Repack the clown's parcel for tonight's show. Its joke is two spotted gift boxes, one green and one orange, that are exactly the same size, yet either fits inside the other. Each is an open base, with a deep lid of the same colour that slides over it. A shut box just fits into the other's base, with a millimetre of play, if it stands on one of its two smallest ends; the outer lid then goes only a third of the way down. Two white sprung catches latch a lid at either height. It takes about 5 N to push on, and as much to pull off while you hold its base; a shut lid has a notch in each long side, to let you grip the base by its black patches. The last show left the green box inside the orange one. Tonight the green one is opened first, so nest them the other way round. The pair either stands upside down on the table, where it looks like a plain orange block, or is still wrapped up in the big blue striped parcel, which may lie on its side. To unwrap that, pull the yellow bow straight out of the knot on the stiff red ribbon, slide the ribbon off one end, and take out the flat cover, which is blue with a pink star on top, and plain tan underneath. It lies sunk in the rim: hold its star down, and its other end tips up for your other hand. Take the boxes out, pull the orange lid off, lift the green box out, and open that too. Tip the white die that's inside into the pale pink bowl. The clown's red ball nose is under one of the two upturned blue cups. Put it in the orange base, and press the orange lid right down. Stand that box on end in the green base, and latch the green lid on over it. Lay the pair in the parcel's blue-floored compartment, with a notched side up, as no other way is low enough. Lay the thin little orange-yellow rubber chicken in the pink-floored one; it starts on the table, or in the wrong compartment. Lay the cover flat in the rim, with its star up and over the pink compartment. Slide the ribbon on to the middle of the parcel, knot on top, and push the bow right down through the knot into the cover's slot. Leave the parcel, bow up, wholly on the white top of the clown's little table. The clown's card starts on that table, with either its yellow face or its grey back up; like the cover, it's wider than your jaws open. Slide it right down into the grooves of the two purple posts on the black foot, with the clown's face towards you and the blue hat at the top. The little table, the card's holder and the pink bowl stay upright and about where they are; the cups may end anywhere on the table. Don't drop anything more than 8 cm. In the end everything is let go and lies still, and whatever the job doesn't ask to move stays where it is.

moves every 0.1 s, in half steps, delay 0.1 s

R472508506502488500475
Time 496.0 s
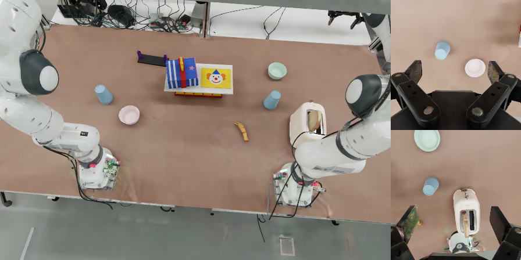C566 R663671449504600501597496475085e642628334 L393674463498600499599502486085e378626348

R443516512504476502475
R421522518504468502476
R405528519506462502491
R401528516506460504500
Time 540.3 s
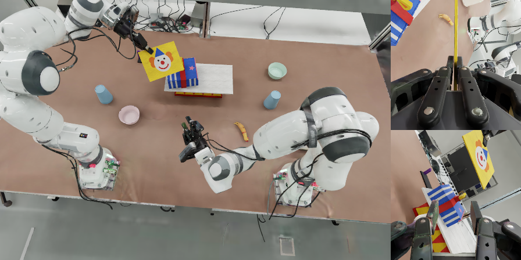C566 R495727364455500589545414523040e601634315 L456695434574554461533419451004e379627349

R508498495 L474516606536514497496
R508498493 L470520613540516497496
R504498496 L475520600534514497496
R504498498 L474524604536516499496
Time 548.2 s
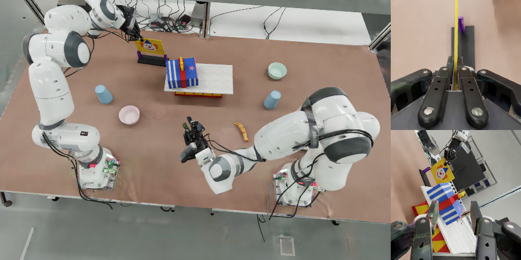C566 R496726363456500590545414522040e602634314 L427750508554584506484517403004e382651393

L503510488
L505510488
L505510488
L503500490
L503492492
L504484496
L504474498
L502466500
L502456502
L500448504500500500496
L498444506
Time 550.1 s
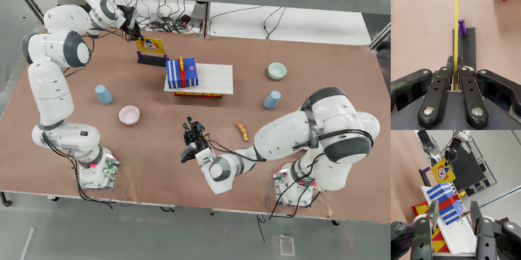C566 R496726363456500590545414522040e602634314 L428749508554584507485518403004e382651392

L497470490
L497470492
L497470492
L497472492
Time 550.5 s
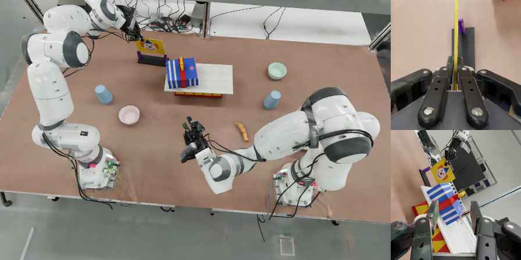C566 R496726363456500590545414522040e602634314 L428750508554584507485518403004e382650391

L497472492
L497472492
L498470494
L499474492
L500480494
L500490496
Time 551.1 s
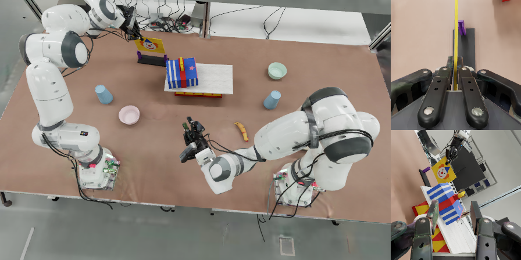C566 R496726363456500590545414522040e602634314 L428747507553584508485519403004e382649390

L500496498
hold
hold
L500494500
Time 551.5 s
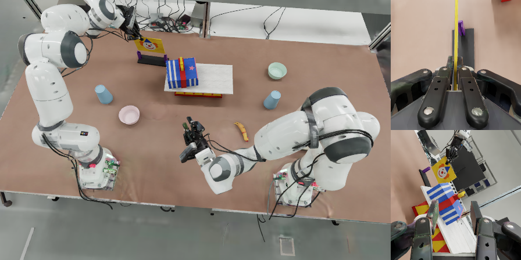C566 R496726363456500590545414522040e602634314 L428746507553584509485519403004e382648390

L500494500
L500494500
L500496500
L500496500
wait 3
L500502498
L500508496498500500497
L498514494
L498516494496498500497
L498516496
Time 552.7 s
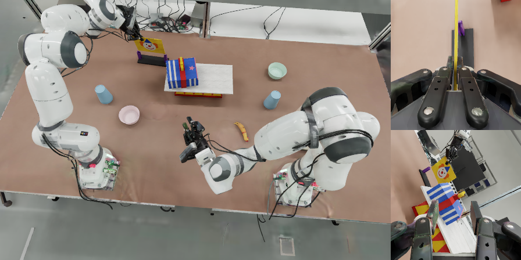C566 R496726363456500590545414522040e602634314 L428747506553584508485519403004e382648389

L498516498
L498514500
L498514502496498500497
L500514502
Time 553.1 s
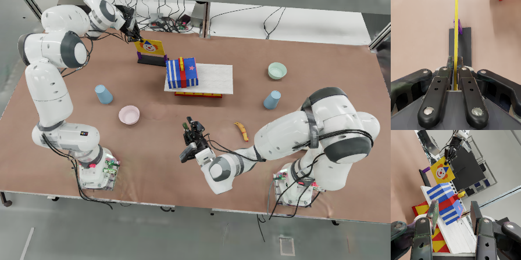C566 R496726363456500590545414522040e602634314 L427749505553585508485518403004e382648389

L500516502
L500518502
L500520504
L500518504
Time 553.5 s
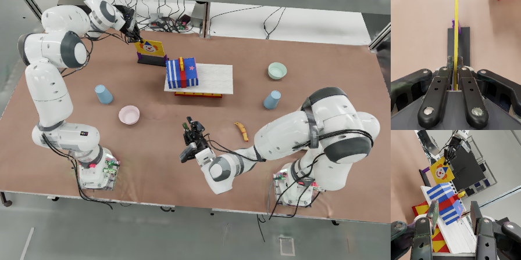C566 R496726363456500590545414522040e602634314 L427749504553585507485517403004e382648389

L500518504
L500518504
L500518504
L500518504
L500518504
L500518504
L500518504
L501516508
L501516510
L501514514
L501512516498498502497
L504512520
L504510522500498504497
L504510522
L502510522
L502510520
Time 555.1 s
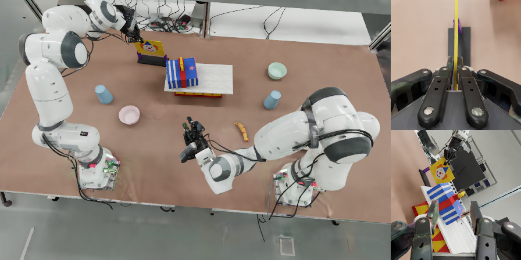C566 R496726363456500590545414522040e602634314 L428750505552585508487517402004e382648389

L502510520
L502510520
L502510520
L502510520
L500510520
L499510518
L495510514
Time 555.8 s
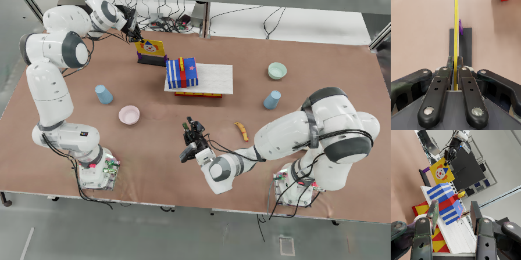C566 R496726363456500590545414522040e602634314 L428750506552585508487517402004e382649390

L495508510
L497500508
L496488504
L496482502
